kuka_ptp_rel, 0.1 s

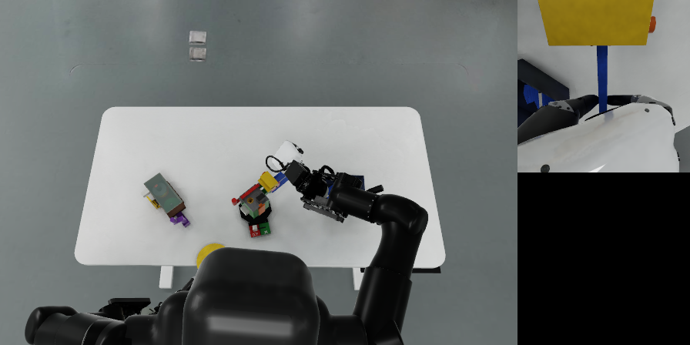R joints 84 -21 -16 79 -100 20 -22, 501 -130 130, 13 -16 -98, 78 62 0, 7, tips -20 121 198, -21 157 219, -32 110 174, -53 115 167, -72 125 156. L joints -10 36 3 -92 -35 0 -22, 194 145 4, 83 -56 -1, -1 -1 -100, 34, tips 30 110 190, 33 180 200, 39 126 149, 60 131 142, 82 135 135. Camera 15 -40 1221, 40 1 -92, -2 -100 -2

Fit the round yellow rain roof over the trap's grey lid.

R: GRIP(0.0)
L: PTP_REL {A1 -0.12, A2 -0.20, A3 -0.08, A4 0.18, A5 -0.10, A6 0.04, A7 0.12}
L: GRIP(31.2)
